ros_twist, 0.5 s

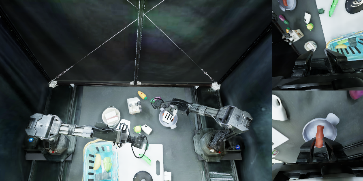R 162 -222 58, -4 -7 -100, 86 -52 0, 25. L 12 79 238, 24 -6 -97, -92 30 -25, 38. Camera -217 43 1210, 45 -4 -89, 0 -100 4

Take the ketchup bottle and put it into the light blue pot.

right_twist: {linear: {x: 0.001, y: 0.002, z: -0.026}, angular: {x: 0.00, y: 0.00, z: 0.00}}
right_gripper: {position: 0.019}
left_twist: {linear: {x: 0.000, y: 0.000, z: 0.000}, angular: {x: 0.00, y: 0.00, z: 0.00}}
left_gripper: {position: 0.039}
